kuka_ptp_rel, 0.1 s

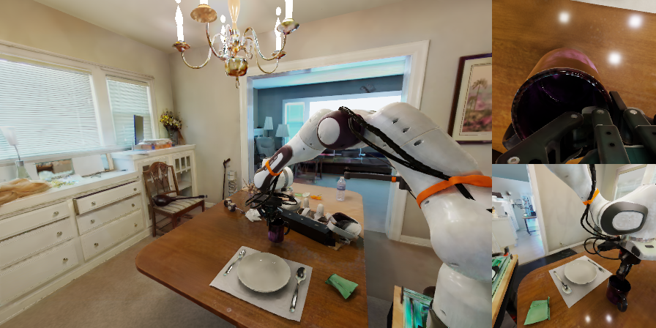R joints -24 43 -1 -92 1 137 45, 632 -292 116, 1 0 -100, 95 31 1, 10. Camera 147 516 627, 60 -77 -21, -79 -61 -1

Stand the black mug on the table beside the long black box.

PTP_REL {A1 0.00, A2 -0.06, A3 0.00, A4 -0.12, A5 0.00, A6 0.09, A7 0.01}
GRIP(0.0)
